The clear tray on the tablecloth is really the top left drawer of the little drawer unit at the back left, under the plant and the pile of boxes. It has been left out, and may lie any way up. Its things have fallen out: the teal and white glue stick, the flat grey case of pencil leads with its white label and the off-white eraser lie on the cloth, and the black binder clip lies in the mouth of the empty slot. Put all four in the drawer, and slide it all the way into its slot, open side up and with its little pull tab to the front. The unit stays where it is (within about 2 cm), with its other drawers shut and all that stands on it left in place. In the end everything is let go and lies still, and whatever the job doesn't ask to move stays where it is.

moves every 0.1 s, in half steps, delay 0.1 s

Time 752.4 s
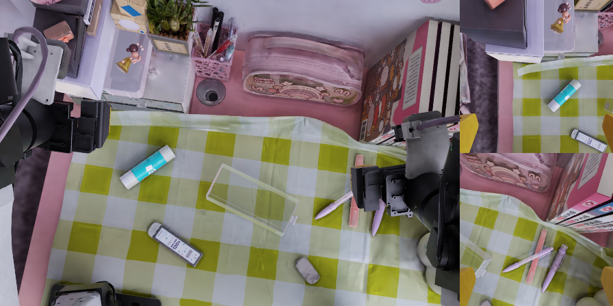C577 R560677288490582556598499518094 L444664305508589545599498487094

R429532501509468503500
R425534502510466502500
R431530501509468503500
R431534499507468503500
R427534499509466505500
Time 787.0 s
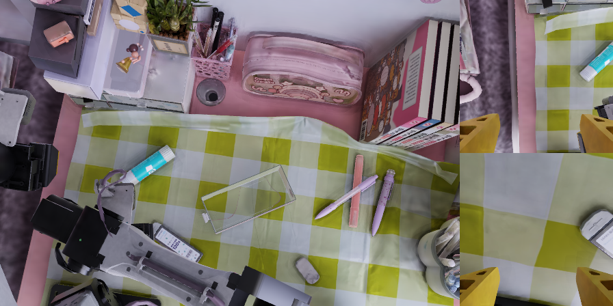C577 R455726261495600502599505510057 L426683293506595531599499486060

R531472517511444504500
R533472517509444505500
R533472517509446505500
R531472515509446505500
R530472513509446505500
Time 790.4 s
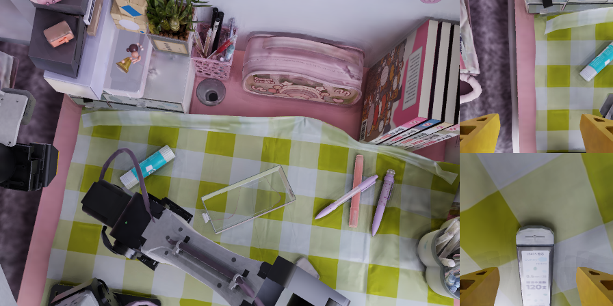C577 R471731266500600500556500583057 L426683293506595531599499486060

R485520506
R485510506
R485508506
R487510506
R487510506
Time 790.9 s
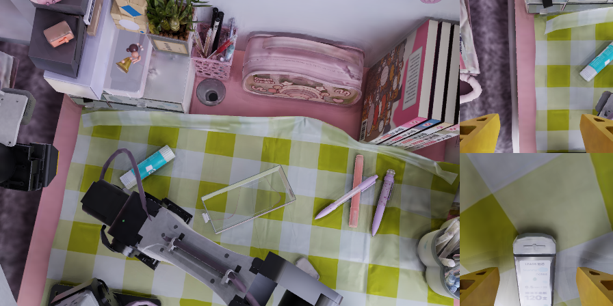C577 R471733266501600499556500583057 L426683293506595531599499486060

R492510503498500498463
R496506501498500498463
R500502498500500498482
R500502498500500498491
R502502498500500498491
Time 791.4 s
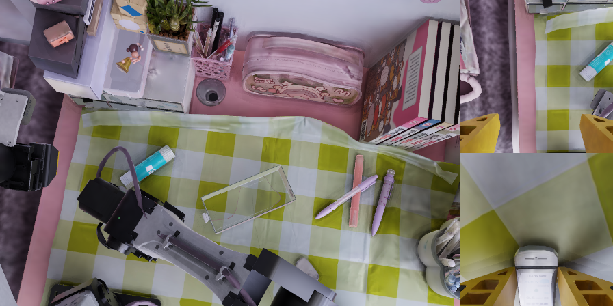C577 R470734267501600499556500583029 L426683293506595531599499486060

R502502498500500498491
R502478498503498504490
R500454498505496509490
R506418501509484517490
R514384502514474524490
R529378506514462524490
R544396511511452519490
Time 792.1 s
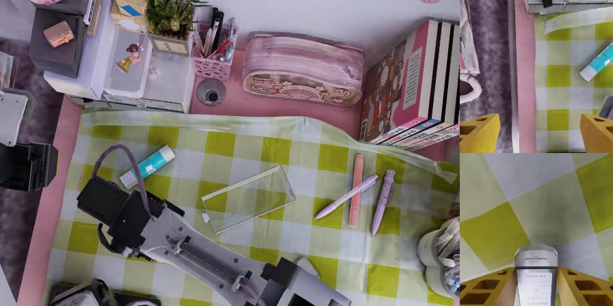C577 R470725268494600503550500587029 L426683293506595531599499486060

R554426512508448513490
R556444508506446511490
R553450504506444511490
R547450503506444515490
R547458503508444515490
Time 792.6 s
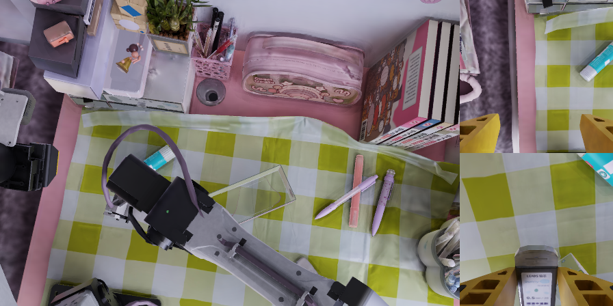C577 R479711273484599506524498597029 L426683293506595531599499486060

R545466503508444515490
R543478503509444517490
R541486504509442519490
R543496501509442517490
R542502499511442517490
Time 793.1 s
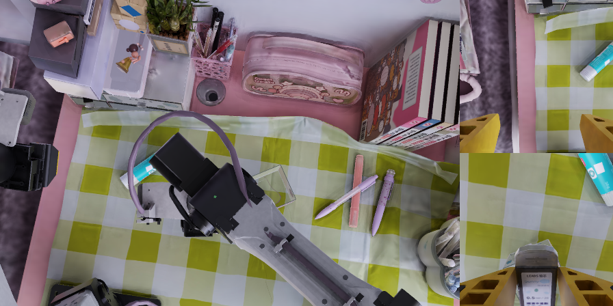C577 R488708277475597505494493600029 L426683293506595531599499486060

R538508498508446515490
R534508495506454513490
R525506492506462513490
R519502489504470514490
R514498488504478512490
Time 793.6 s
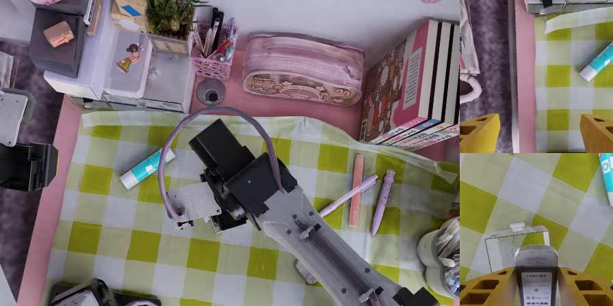C577 R496712280470595501469489594029 L426683293506595531599499486060

R514498488502486510490
R514498488499492508490
R514498488499494508490
R515498490499496508490
R512498488499496506490
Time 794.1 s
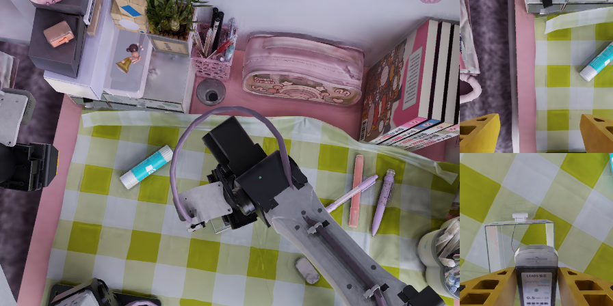C577 R498714281469595500463488592029 L426683293506595531599499486060

R508494487499496506490
R504492485499496508490
R502492486499498508490
R502492486499498508490
R502490488499498508490
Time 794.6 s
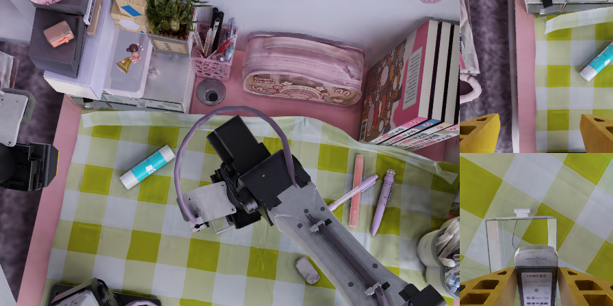C577 R499714281469595499462488592029 L426683293506595531599499486060

R502490488499498508490
R500490490
R499496492
R499500496
hold
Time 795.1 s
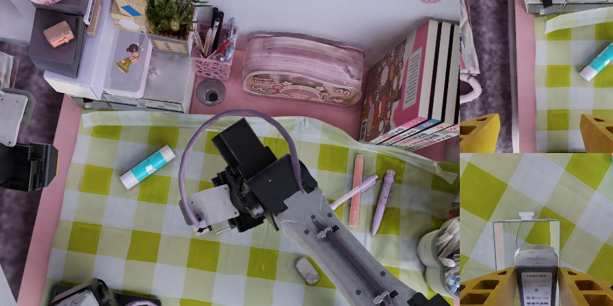C577 R500713279466594499462487592029 L426683293506595531599499486060

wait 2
R502516500495500495490
R504532499491500491490
R506550499486500488490
R508564499482500487490
R508564499481500485490
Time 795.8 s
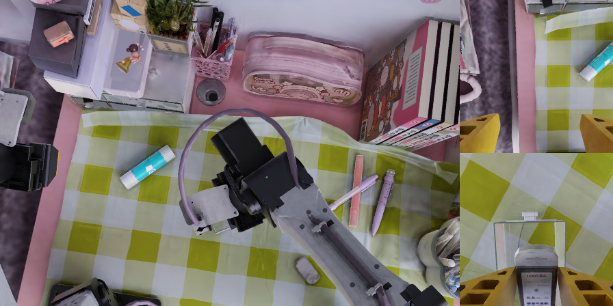C577 R500717279468594495461492592029 L426683293506595531599499486060

R506560499484500486490
R504542501488500490490
R503524504493500493490
R501512504
R499510504
